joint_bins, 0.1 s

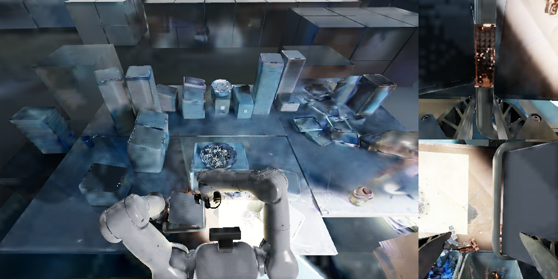R joints 50 -91 -42 -100 40 -22 52, 319 53 281, 0 1 -100, 1 100 1, 82. L joints 107 69 -69 -132 -151 28 -1, 244 306 213, 0 -1 -100, 1 -100 1, 21. Camera -112 60 1269, 69 -3 -72, -5 -100 -1

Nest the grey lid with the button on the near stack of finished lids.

128 128 128 128 128 128 128 255 128 128 128 128 128 128 128 0
